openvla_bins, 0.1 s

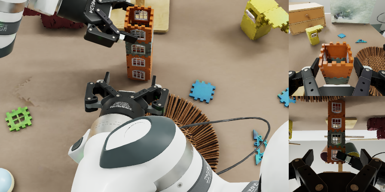R -26 -37 832, 10 -58 81, -99 -9 6, 87. L -16 -148 891, 91 29 30, -11 86 -50, 75. Camera 867, 0 -51 -86

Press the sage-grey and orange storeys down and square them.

128 128 128 128 128 128 255 128 128 128 128 128 128 219
